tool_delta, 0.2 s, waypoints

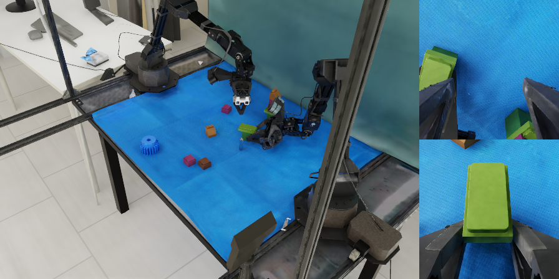R 147 873 1069, -84 43 34, 38 1 93, 31. L 109 795 1134, -1 100 -1, 0 1 100, 57. Camera 891, 0 64 77, 100 0 0

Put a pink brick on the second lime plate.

R501504500499501500485 L512532503500499480501
